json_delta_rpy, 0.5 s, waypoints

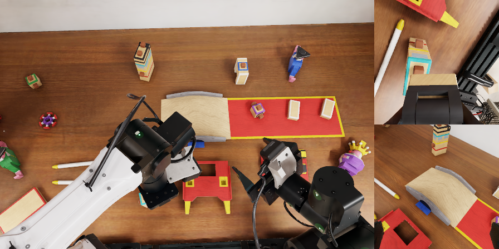R 207 -118 229, 72 54 -43, 64 -76 11, 93. L 144 91 171, -18 -2 -98, -87 -46 17, 31. Camera 66 30 793, 36 -1 -93, -3 -100 0

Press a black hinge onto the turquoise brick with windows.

{"right": {"position": {"x": 4.4, "y": -38.8, "z": -11.7}, "rotation": {"roll": 5.4, "pitch": 4.0, "yaw": -16.7}}, "left": {"position": {"x": 3.5, "y": 24.0, "z": -16.1}, "rotation": {"roll": 15.4, "pitch": -3.4, "yaw": -14.8}, "grip": 0.00}}
